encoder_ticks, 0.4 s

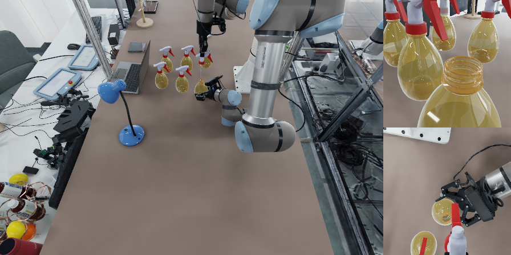R joints 24 -18 94 -117 105 -114, 352 144 312, 4 10 -99, -16 98 9, 17. L joints -9 -105 -82 -181 -62 -25, 353 145 32, 59 -64 -49, -73 -68 0, 87. Camera 368 1117 1009, 3 -58 -82, -100 -3 -1
2317,1842,3115,714,3244,745,17,1944,849,1119,-16,1347,1766,87

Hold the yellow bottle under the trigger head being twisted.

2319,1886,3049,660,3254,758,0,1945,849,1119,-15,1347,1766,87
